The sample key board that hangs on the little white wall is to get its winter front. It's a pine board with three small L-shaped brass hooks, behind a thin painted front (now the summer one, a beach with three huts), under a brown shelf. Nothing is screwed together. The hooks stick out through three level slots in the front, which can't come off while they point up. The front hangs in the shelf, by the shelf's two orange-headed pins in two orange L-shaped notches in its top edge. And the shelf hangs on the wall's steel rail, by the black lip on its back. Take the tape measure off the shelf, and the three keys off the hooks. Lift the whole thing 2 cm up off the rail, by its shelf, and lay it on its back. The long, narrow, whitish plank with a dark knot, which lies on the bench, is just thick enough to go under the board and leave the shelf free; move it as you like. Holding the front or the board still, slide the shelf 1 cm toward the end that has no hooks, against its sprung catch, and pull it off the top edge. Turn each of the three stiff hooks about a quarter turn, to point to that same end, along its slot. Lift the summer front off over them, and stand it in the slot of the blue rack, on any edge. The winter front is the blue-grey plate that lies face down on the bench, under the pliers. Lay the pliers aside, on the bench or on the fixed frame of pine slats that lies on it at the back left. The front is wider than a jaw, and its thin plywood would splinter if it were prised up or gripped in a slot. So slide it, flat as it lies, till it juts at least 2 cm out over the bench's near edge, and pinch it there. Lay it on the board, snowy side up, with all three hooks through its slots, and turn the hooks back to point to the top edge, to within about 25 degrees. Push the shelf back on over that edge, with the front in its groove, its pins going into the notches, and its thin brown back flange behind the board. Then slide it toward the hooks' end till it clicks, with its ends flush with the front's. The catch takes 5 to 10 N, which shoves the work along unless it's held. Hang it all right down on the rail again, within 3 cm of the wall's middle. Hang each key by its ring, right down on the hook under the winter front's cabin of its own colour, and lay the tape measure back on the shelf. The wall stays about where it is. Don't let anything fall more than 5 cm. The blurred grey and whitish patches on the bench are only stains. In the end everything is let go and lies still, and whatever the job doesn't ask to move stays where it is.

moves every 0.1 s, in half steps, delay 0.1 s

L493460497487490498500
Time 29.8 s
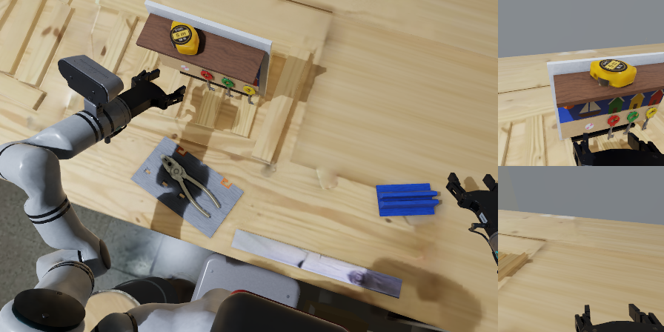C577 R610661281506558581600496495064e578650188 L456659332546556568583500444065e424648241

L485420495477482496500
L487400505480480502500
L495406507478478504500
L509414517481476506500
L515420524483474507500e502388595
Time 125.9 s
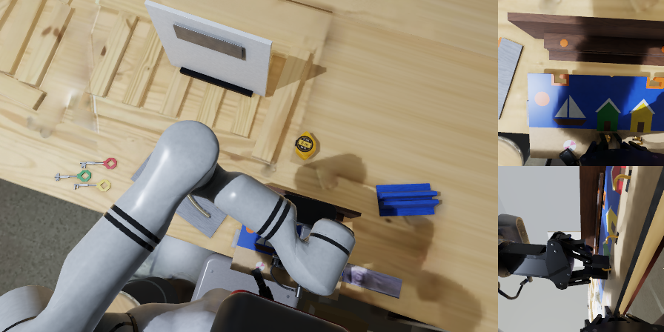C577 R502692234459498591501600502005e540642149 L520691235496599487597501477015e479601273

L500504498500500502485
L498502500500500502485
L498500498498502500493
hold
hold
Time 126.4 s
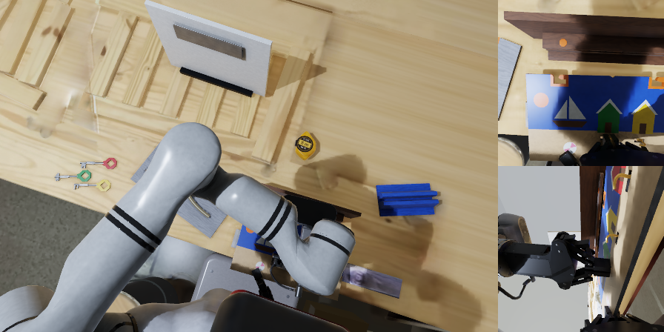C577 R502692234459498591501600502005e540642149 L520691235495599487597501476005e480601273

hold
L500500498501454506496
L500500498504410511496
L500500498505402513496
L502500498505402513496
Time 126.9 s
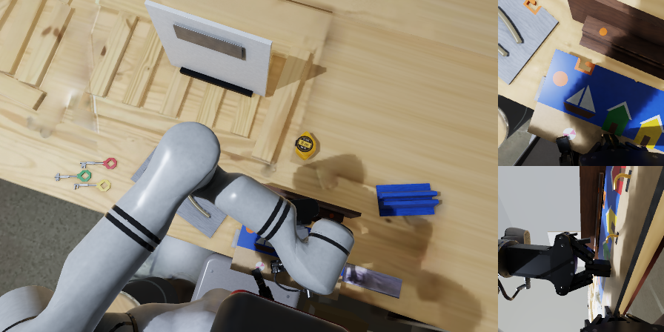C577 R502692234459498591501600502005e540642149 L520691235496599487598507520004e479602273

L502500498505402513497
L502500498505402513497
L504500499504402511497e496516499
L504500499504402511497e496518499
L502500498501446508514
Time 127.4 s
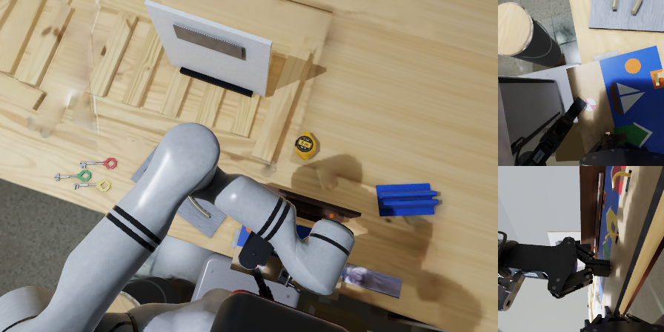C577 R502692234459498591501600502005e540642149 L520691235495599487538514591003e479603273

L502500498500490502513
L500500500500500500511
hold
hold
hold
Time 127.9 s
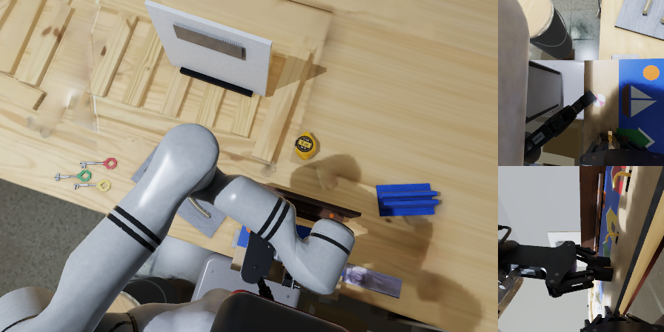C577 R502692234459498591501600502005e540642149 L520691234495599486525514596015e479603273

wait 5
L499470506
L500442512
L504442509
R500496500 L478470525502506500539
R500490500 L456490539504512501539
R500488500e515492485 L451496544505510503528
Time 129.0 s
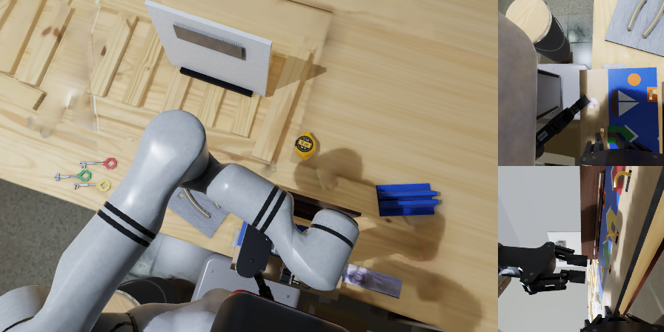C577 R502692234459499591501600502005e541642148 L517682239495599488528513595036e476598276

R502484500e517492484 L453500542502510502509
R504484501 L447504545502512502500
R504484501 L444506549504512501500
R502488500 L466502533504508501500
R502484500 L465502531504506501500e463510511
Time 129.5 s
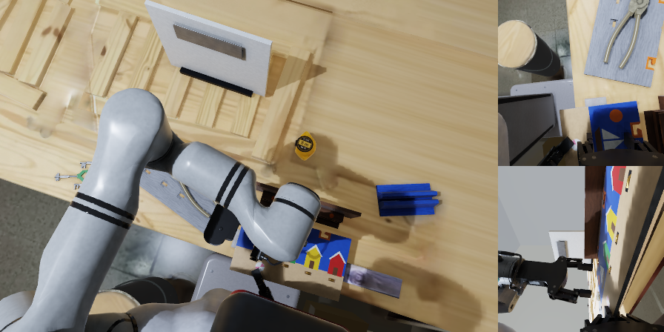C577 R502689234459499591501600502005e542640145 L504683250491599492538511592054e464598281

R500478502 L456504537504512499500e452512513
R502474502 L444506547504512501500
R502482500e516490487 L463502531502506502500
R502490500e517498493 L463502531502506502500
R504494501 L454504537504512501500
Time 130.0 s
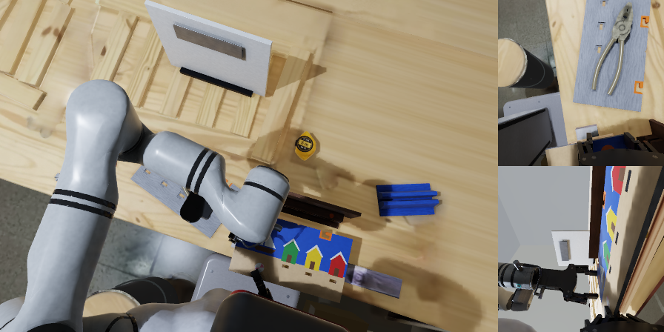C577 R501686234459499591501600501005e543637142 L493684259490599496547508588054e454598284

R502494502 L444506547506512501500
R502492502 L465502529502506500500
R503492504 L463502529502506500500
R503492504 L454504537504512499500
R502494502 L442504546506510501500
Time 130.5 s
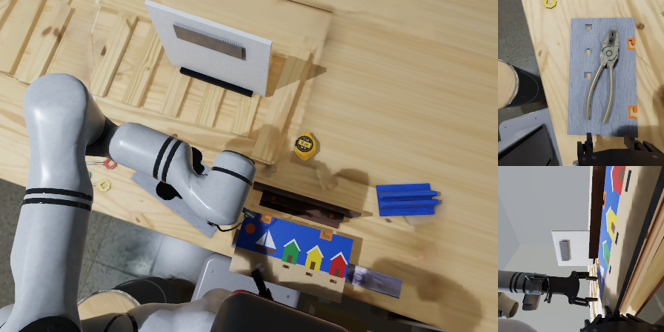C577 R502686234459499591501600501005e544637142 L482685268489599501556506583054e442597285

R502494502 L465502529504506501500
R502494502e515502501 L463502529504506501500e460502495
R503494504e516502501 L454504537504512501500e448502492
R504496501 L443504541506510501500
R502496502 L462502527504506499500
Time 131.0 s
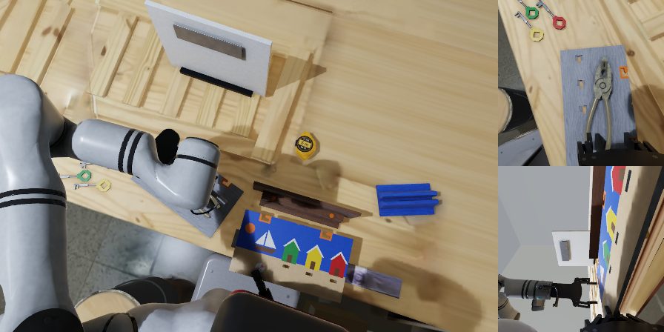C577 R502686234459499591501600501005e546638142 L469686277488599506564503577054e430596284

R502494502 L470500522504504501500
R502494502 L474500523504506499500
R503494504 L474502521502506500500
R503494504 L477502517502504500500
R503494504 L482500514
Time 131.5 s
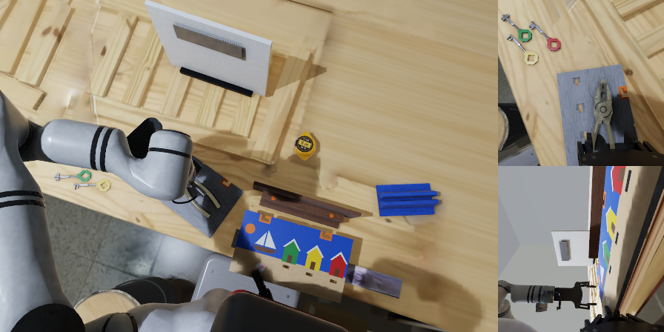C577 R502686234459499591501600501005e546638142 L461687283488599510569501573054e421594281

R503494504 L486500511502502500500
R503494504e515502501 L492500510
R500494502e515502501 L493500507502502500500
L491500508502504500500
R502496502 L491500508
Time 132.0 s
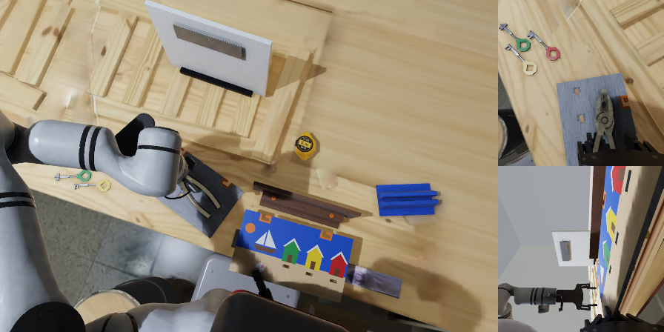C577 R502685234459499591501600502005e548638143 L458687286488599512570500571054e417593280

R502496502 L493500507
R502496502 L499500504
hold
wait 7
L498512502500502500500
L497524505500504500500
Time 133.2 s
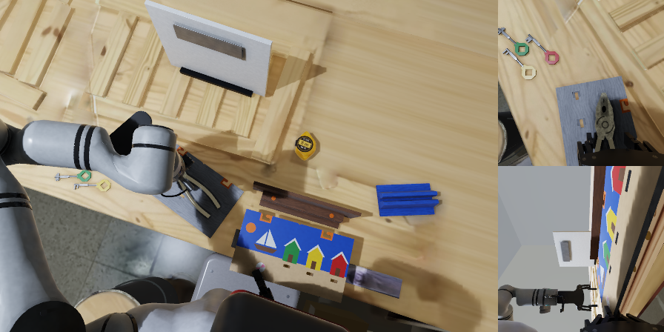C577 R502685234459498591501600502005e548638142 L456688287488599512571500570054e416593279

L496528503
L496524503500504500500
L498520500
L498512498
L500510498
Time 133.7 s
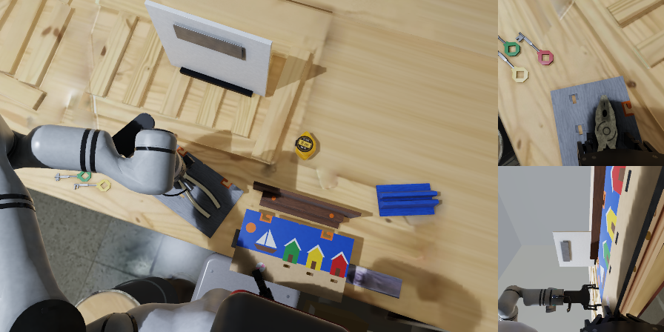C577 R502685234459498591501600502005e548638142 L456693288488598513573500568054e415596279

L498512500
L498514500498502500500
L498514500
L498512500500502500500
L498508498500502500460
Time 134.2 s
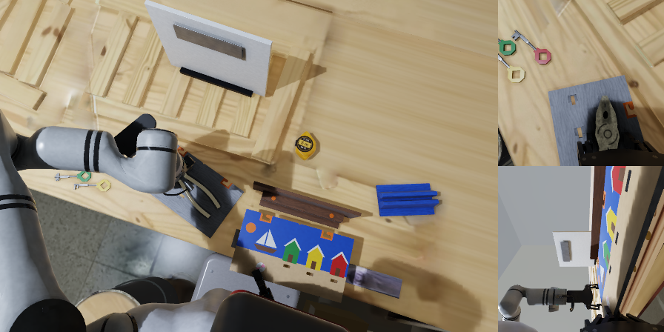C577 R502685234459498591501600502005e548638142 L456696289489599513574500568054e415598279

L498504498500502502460
L500502498500502502468
L500502498500502500477
L500500498500500500477
L500500498500500500477
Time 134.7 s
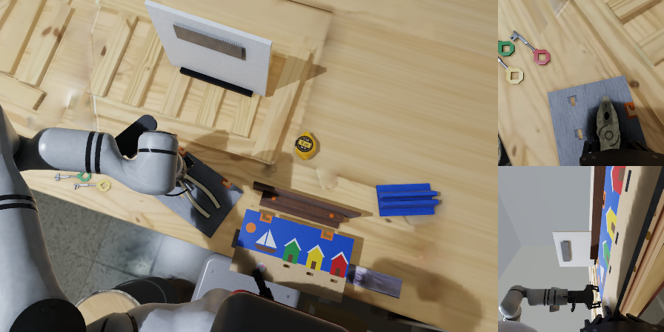C577 R502685234459498591501600502005e548638142 L455696289488598513574500567034e415598279

hold
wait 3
R529496492 L496486501
R559492487 L494470503498498500490
R563496486 L493466507
R553488490498498498495 L470480522500492500490
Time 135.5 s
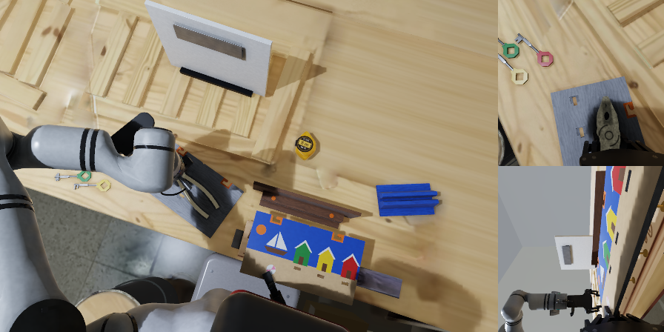C577 R509684233459498591500600502005e553636141 L455693289488599512574500568034e414596278

R556478495496496501495 L446494535498488502490
R560478495496494499495 L434498541499482504490
R555472502492492500495 L438498536500484500490
R553462510490490502495 L438500536500484500490
R553456512488488502495 L431500535498482502490
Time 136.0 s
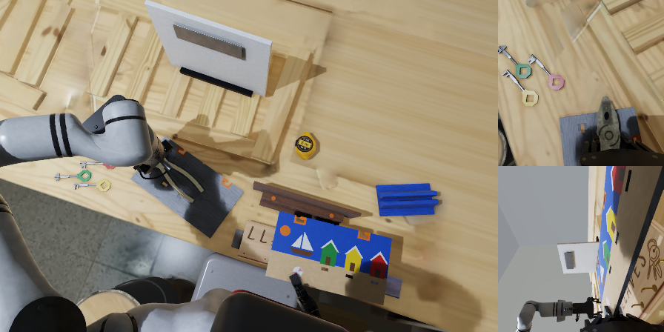C577 R522676233455501589498600498005e566629137 L442691297486599510567502574034e407592274

R536476505492490500495 L458500524500488500490
R537480511490490500495e543470500 L455498523500488500490
R547476524484490503495e558462507 L446500529500488500490
R552466529484488501495 L432498537500484502490
R534482516487490498495 L457498522500488500490
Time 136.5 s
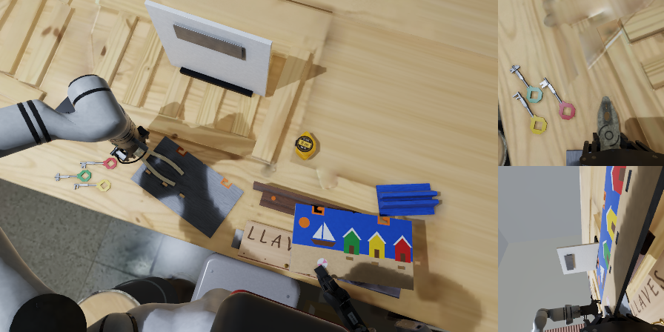C577 R533668238446508584494599486005e581619137 L428692304484598507558503581034e402590271

R532488518487490498495 L457498522502488500490
R540488527482490501495 L446500527500488498490
R549480535480490502495 L429498534500484500490e485510485
R531490523488492500495 L457498520502488500490e490510490
R528494521487492498495 L458502514500488500490
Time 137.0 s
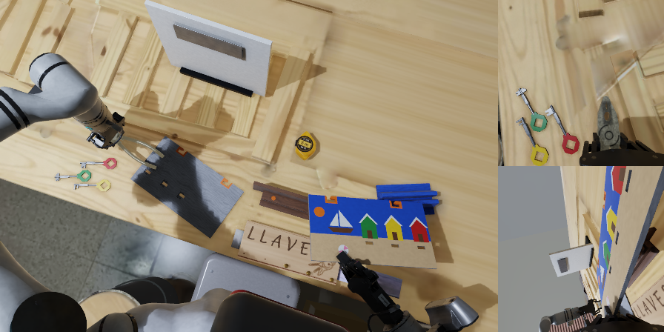C577 R543663244439518577492596472005e597609145 L415691311484599506550503587034e399590268

R534494528480492502495 L445500523502486500490
R541488535479490498495 L433498531502484500490
R527492523487494496495 L459498518502490500490
R525494522487494496495e522474532 L459498518502490500490
R527494525480494502495e527466544 L445498523502488500490
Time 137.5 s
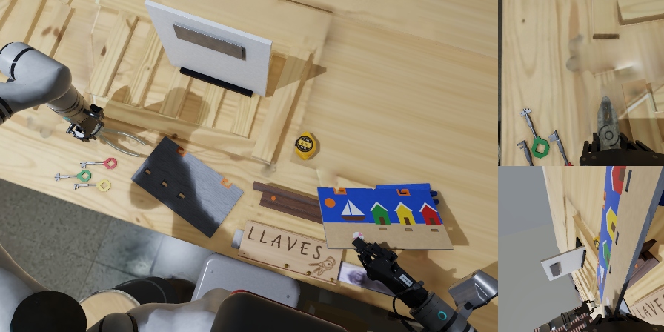C577 R549661250434528569493590456005e608600156 L403692316483598505541502591034e397591267

R535492532481492497495 L428498526504482499490
R524496520487494496495 L462500515502490498490
R528492527481494497495 L472508511502492500490
R537492534467492500495 L476518513502494500490
R545484546466490494495 L479526508
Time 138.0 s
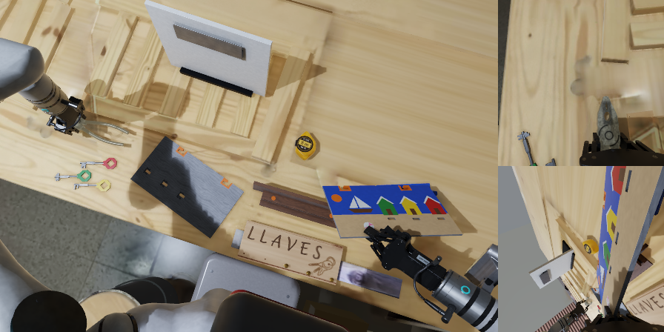C577 R556660256430540559493578438005e613591169 L390692321483598506532500595034e398594267

R539482544468490492495 L494530501
R534480538468492492495 L502520500500500498516
R531480537468492492495 L498506500500500500516
R527478534468494492495 L498500502500498500513
R522478532468494492495
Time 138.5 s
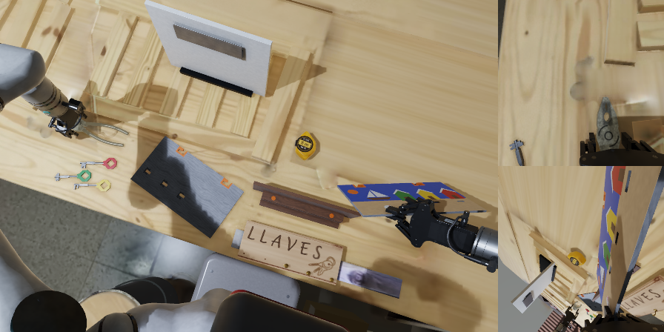C577 R565656264429559537499553415005e614579190 L389697321483598506531500595047e399597267

R517480527466494492495
R515482526466496492495
R508486519470498493495 L506478497
R503490514477498494495 L507462497
R501494508481498495495e487516541 L502456502
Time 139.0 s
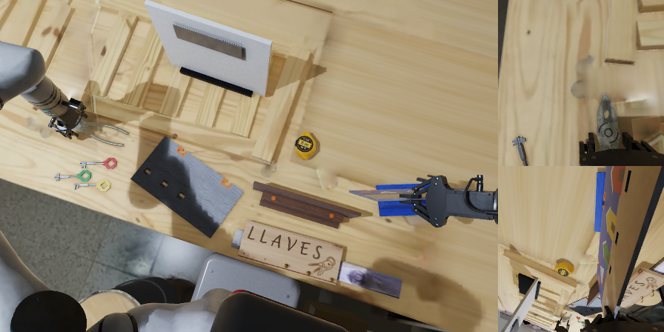C577 R570652269432572516503524403005e610577209 L390694321483598505531500595048e399596267

R501496508487500496495e491518530 L502468502
R503504506481500495495 L502484502
R505504507474502493495 L500494502e495504495
R497510507483500497495 Le495506495
R495516505 L497502496
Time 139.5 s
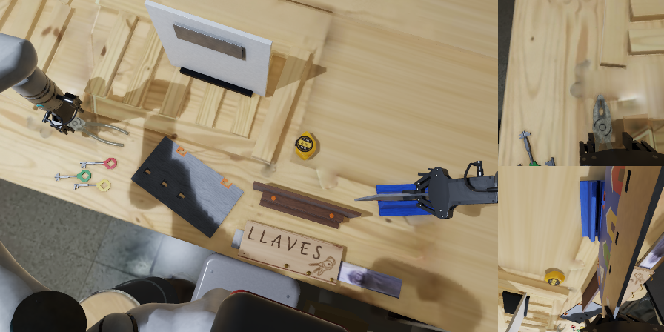C577 R571652270435576503502506400005e605580219 L390689321483598506531500595048e398593267

R500520502 L497502496
R502516502
R502516502
R502516502500502498495
R502516502
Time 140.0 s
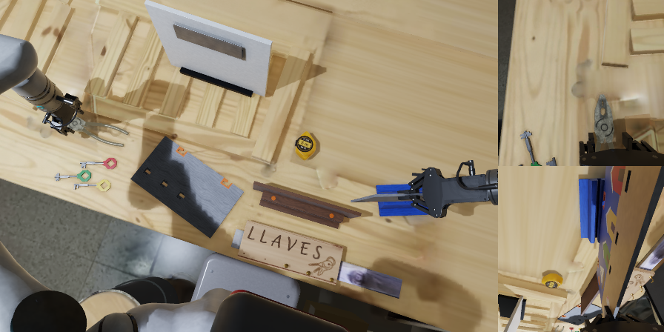C577 R570655270435576501503504400005e604583222 L390689321483598505531500595048e397593266

R503510504e500516502
R503506504e502516502
R502504502
hold
hold
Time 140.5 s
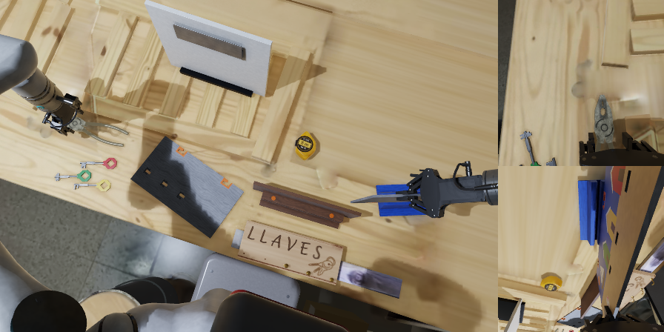C577 R570657270436577501503504400005e605585222 L390689321483598505531500595048e397593266

hold
R501506504 L524502497500516500516
R497512505500498500495 L550504495498534498516
R495516505 L561504490496540499511
R494516503502498500495 L559502489496538501500
